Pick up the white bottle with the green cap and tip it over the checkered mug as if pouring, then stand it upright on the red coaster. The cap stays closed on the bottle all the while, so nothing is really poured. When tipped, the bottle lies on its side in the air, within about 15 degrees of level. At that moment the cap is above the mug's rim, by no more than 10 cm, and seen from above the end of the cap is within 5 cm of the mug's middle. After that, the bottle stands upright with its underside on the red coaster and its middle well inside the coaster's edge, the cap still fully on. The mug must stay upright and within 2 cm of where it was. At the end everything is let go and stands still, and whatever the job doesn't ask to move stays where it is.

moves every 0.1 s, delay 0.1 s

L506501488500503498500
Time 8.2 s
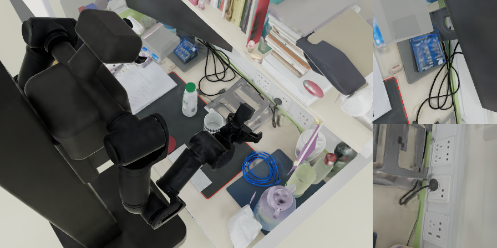C561 R560793417557557560572500431107e467760331 L453797511574560530538499408107e363753428

L511503476501506496500
L517507458500509494500e480488493
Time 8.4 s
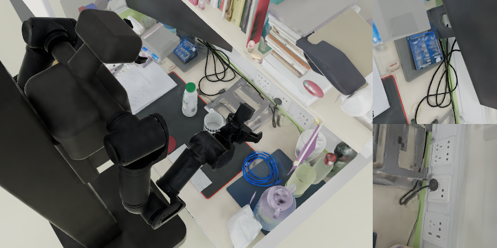C561 R560793417557557560572500431107e467760331 L455796509576558529536499407107e363753427

L521510447500511492500e476485496
L523513441500514492500
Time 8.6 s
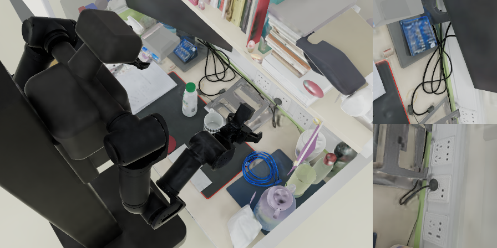C561 R560793417557557560572500431107e467760331 L460796501581553525530499405107e359751426

L526514438500514492500
L529513440500514492500
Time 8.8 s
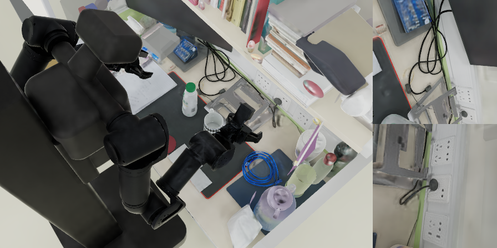C561 R560793417557557560572500431107e467760331 L465798489587547517520498402107e357749425

L532512440500514491500e496500516
L534511449501515490500e502504527
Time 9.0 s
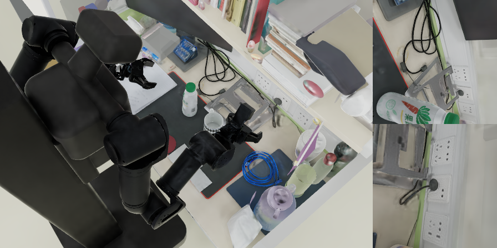C561 R560793417557557560572500431107e467760331 L472800477591541509510498401107e357749425

L534512456501516490500
L530510472501513491500
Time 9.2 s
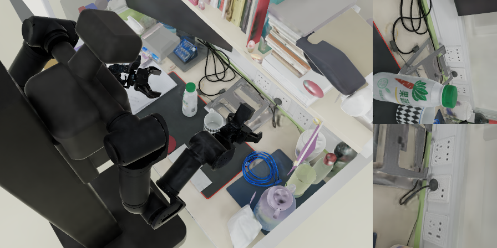C561 R560793417557557560572500431107e467760331 L478802467594534499499499400107e357750430

L525507485501511493500e520512524
L514503496501506496500e510506519
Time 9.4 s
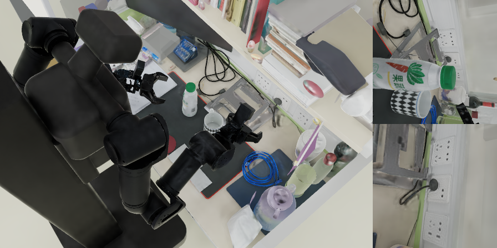C561 R560793417557557560572500431107e467760331 L484804462596528490490499400107e361752433

L505501500
hold
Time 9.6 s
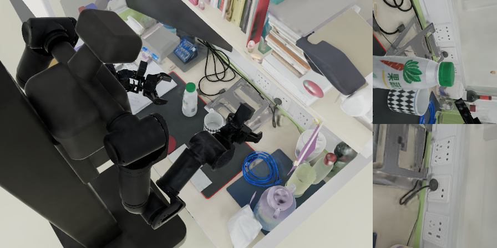C561 R560793417557557560572500431107e467760331 L486804462596526487487501401107e363753436

hold
hold
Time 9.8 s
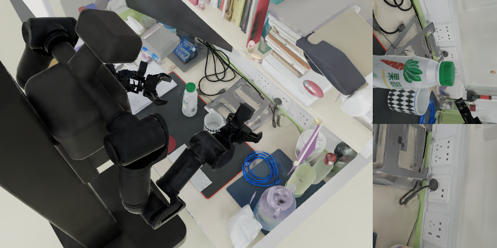C561 R560793417557557560572500431107e467760331 L486804462596526487487500401107e364754436

L509503490
L517506481
L529507481
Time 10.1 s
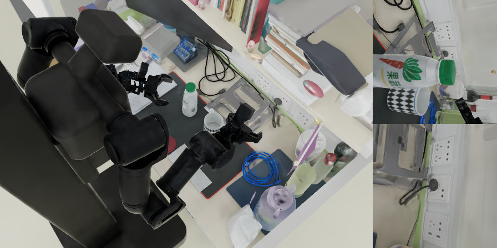C561 R560793417557557560572500431107e467760331 L488805459596526488487501401107e365754436

L536509488e526511510
L538508493e528510516
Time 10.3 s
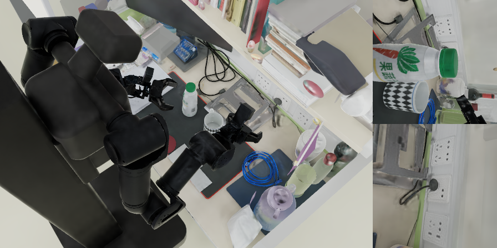C561 R560793417557557560572500431107e467760331 L494807456596526488487500401107e369756435

L536508493
L527505496
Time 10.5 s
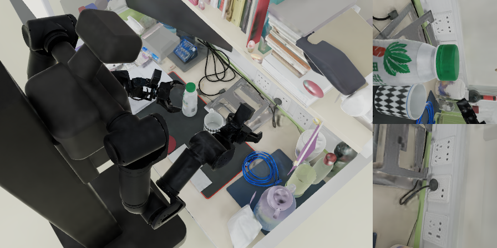C561 R560793417557557560572500431107e467760331 L501809455596526488487500401107e375758438

L520503497
L509502499500500500460e506501511
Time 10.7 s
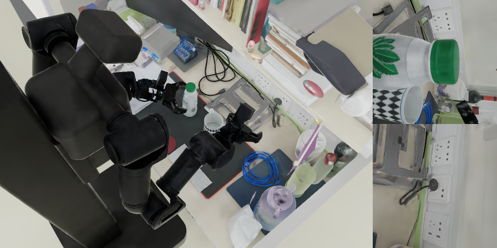C561 R560793417557557560572500431107e467760331 L506810454596526487487500401107e379760439

L504500499500500500460e500499511
L500501499501501501460
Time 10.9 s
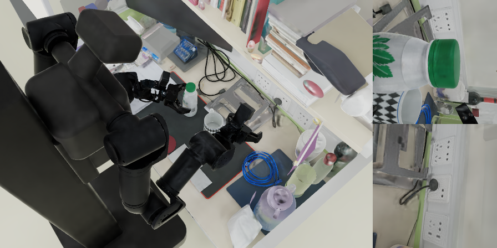C561 R560793417557557560572500431107e467760331 L508810454596526488487500401088e381760440

L500500499500500500460
L500499500500500500460
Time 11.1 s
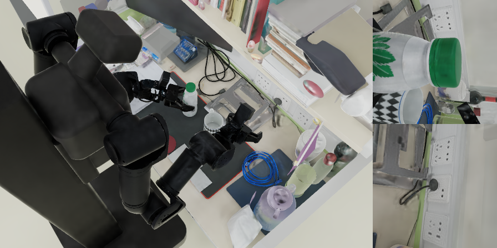C561 R560793417557557560572500431107e467760331 L508811454596526487487500401064e380760442

L500500500500500500460
L500500500500500500460
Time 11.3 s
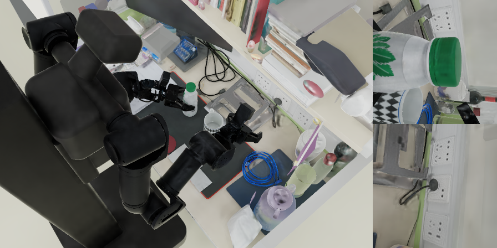C561 R560793417557557560572500431107e467760331 L508811454596526487487500401062e380760442

L500500500500500500460
L500490500
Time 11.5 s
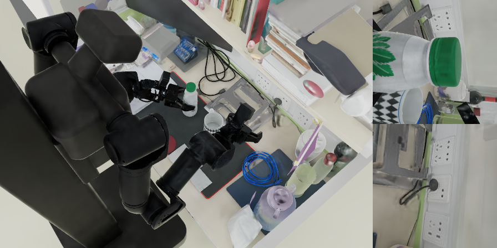C561 R560793417557557560572500431107e467760331 L508811454596526487487500401061e380760442

L500480500
L500472500
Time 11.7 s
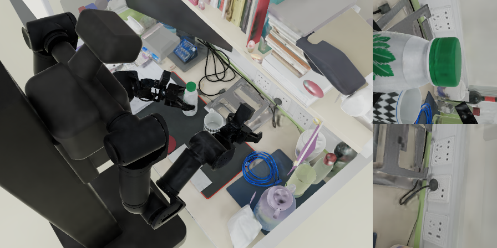C561 R560793417557557560572500431107e467760331 L508808454596526487487500401061e379759442

L499470500e486495510
L499481501e491496510
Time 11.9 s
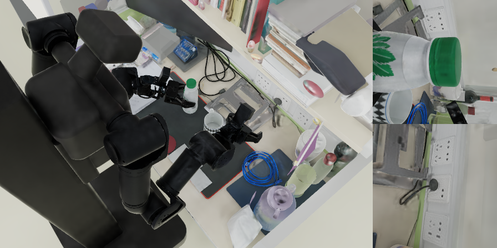C561 R560793417557557560572500431107e467760331 L508802454596526488487500401061e377759442

L499494499
L499501498
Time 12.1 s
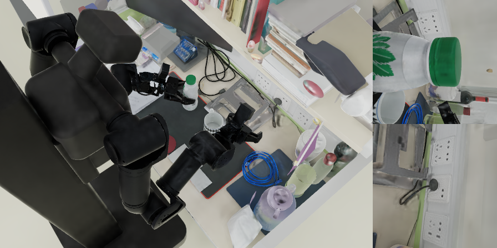C561 R560793417557557560572500431107e467760331 L508799454596526488487501401061e375758444

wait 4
L509496502505500501490
L518491505509500502490
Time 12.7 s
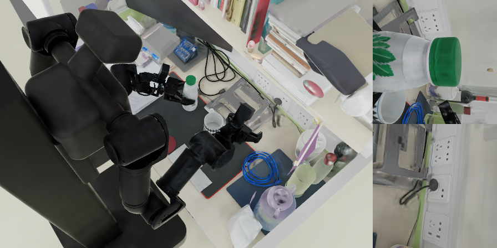C561 R560793417557557560572500431107e467760331 L508800454595527488487501401061e376758445

L524486507517500502490
L524487507522500503490
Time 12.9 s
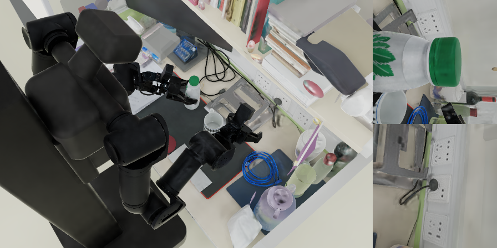C561 R560793417557557560572500431107e467760331 L512799455595531491487510401061e378758446

L520490504524501504490
L517492504526501505490
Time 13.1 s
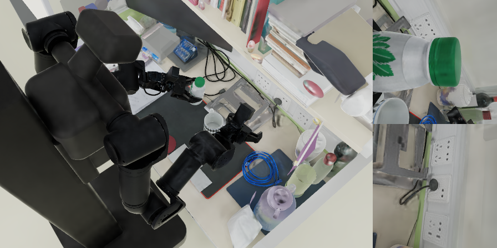C561 R560793417557557560572500431107e467760331 L516797457594535496486526404061e381759448

L515494503527500505490
L514494501526501505490
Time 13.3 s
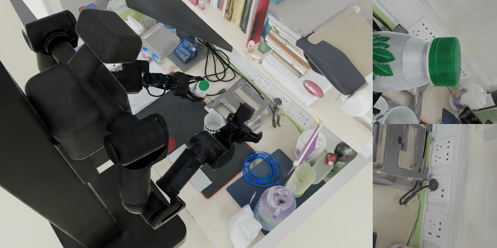C561 R560793417557557560572500431107e467760331 L518797458592539504485544411061e384759450

L512497500526501505490e518499514
L511497501526501505490e519499513
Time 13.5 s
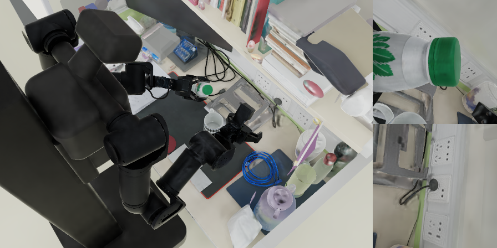C561 R560793417557557560572500431107e467760331 L521796459590542512483559421061e387759452

L509499500526501505490
L508500499526501505490
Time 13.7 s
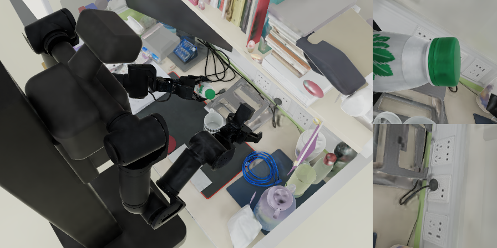C561 R560793417557557560572500431107e467760331 L522796460588542520480573435061e391759454

L507501498526501506490
L507501498526501506490
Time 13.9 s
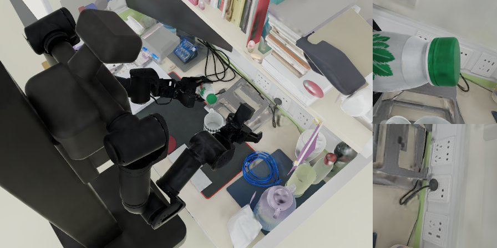C561 R560793417557557560572500431107e467760331 L523797460586542528476583450061e395759455

L506501498524501505490
L505502498522501505490
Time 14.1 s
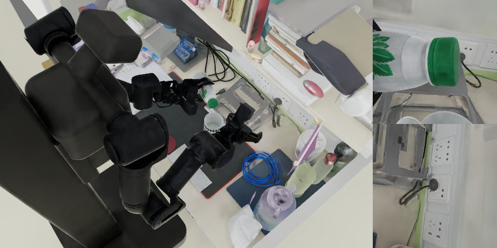C561 R560793417557557560572500431107e467760331 L524797460585539536473590466061e399759455

L504502499517501504490
L504501499512501502490
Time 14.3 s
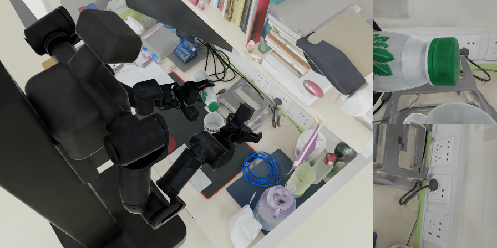C561 R560793417557557560572500431107e467760331 L524798460583537541469593480061e402759455

L503500500507500501490
L502499500
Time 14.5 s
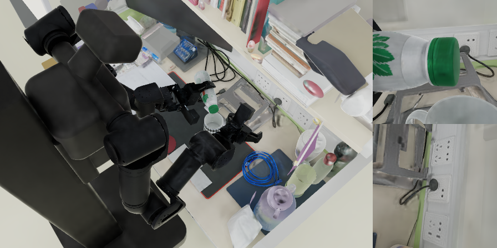C561 R560793417557557560572500431107e467760331 L524798460583535543468594487061e404759455

L502498500
L501498501
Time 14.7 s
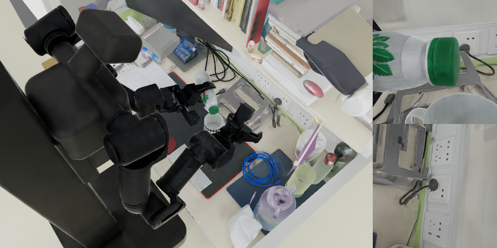C561 R560793417557557560572500431107e467760331 L524798460583535544467594488061e405759454

L501498501
L502498501
L501498501
hold
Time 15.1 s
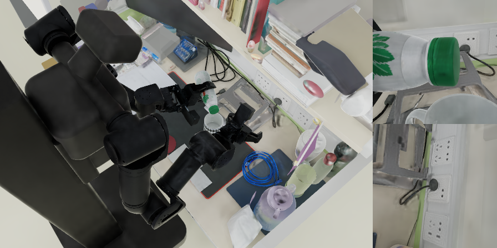C561 R560793417557557560572500431107e467760331 L525798460583535544467594488061e405759454

hold
hold
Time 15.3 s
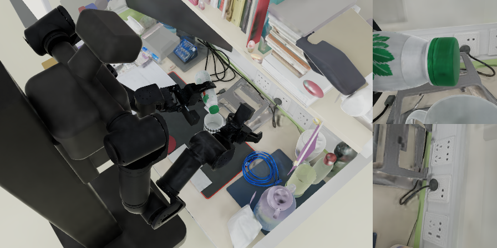C561 R560793417557557560572500431107e467760331 L525798460583534544467594488061e405759454

hold
L498499498493500498490
L496499496487500497490
L490498492480500496490
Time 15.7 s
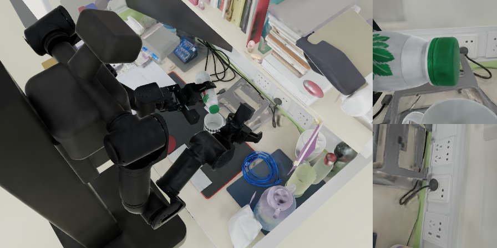C561 R560793417557557560572500431107e467760331 L525797459584536541469593482061e403759455

L486498487474500494490
L480497482471499493490
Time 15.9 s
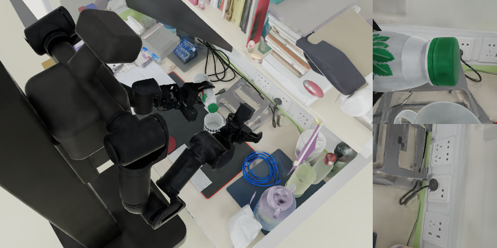C561 R560793417557557560572500431107e467760331 L523797456585539534472590467061e399759455

L474497479471499494490
L469498473470500494490
